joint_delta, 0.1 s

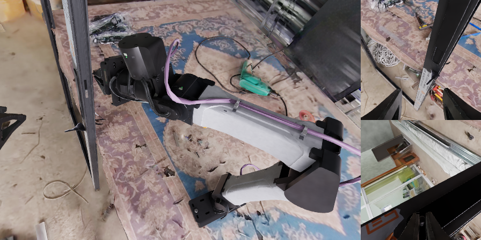R joints 36 82 68 -12 1 112, 370 14 312, 74 52 -42, -53 7 -85, 6. L joints 12 68 67 -49 42 38, 310 198 297, 60 -56 -57, -68 -74 2, 38. Camera 22 23 675, 40 -36 -84, -38 -90 20

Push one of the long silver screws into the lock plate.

R501500501502491501494 L500500500500500500499
